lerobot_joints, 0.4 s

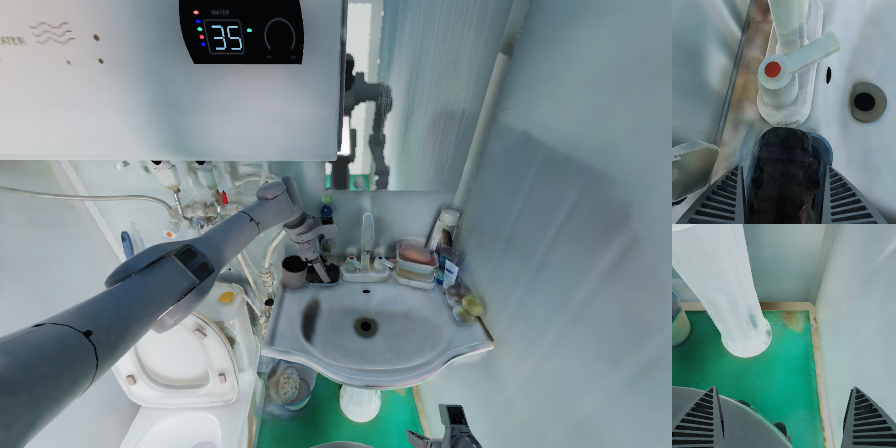R joints -90 0 1 -116 1 -47 -1, 299 -242 -103, 49 -2 -87, -2 -100 1, 119. L joints -6 16 49 -61 24 35 -75, 665 54 166, 18 -31 -94, -98 -14 -14, 73. Base. Camera 46 25 744, 84 -1 -54, -1 -100 0
{"right_j1.pos": -89.7, "right_j2.pos": -0.2, "right_j3.pos": 0.9, "right_j4.pos": -116.3, "right_j5.pos": 0.9, "right_j6.pos": -47.3, "right_j7.pos": -0.8, "right_grip.pos": 99, "left_j1.pos": -5.5, "left_j2.pos": 16.2, "left_j3.pos": 48.7, "left_j4.pos": -60.8, "left_j5.pos": 24.3, "left_j6.pos": 35.1, "left_j7.pos": -75.4, "left_grip.pos": 61, "forward.pos": 0.0, "left.pos": 0.0, "turn_left.pos": 0.0}

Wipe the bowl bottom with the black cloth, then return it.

{"right_j1.pos": -89.7, "right_j2.pos": -0.2, "right_j3.pos": 0.9, "right_j4.pos": -116.3, "right_j5.pos": 0.9, "right_j6.pos": -47.3, "right_j7.pos": -0.8, "right_grip.pos": 99, "left_j1.pos": -5.8, "left_j2.pos": 15.9, "left_j3.pos": 48.6, "left_j4.pos": -59.8, "left_j5.pos": 24.3, "left_j6.pos": 34.6, "left_j7.pos": -75.5, "left_grip.pos": 56, "forward.pos": 0.0, "left.pos": 0.0, "turn_left.pos": 0.0}
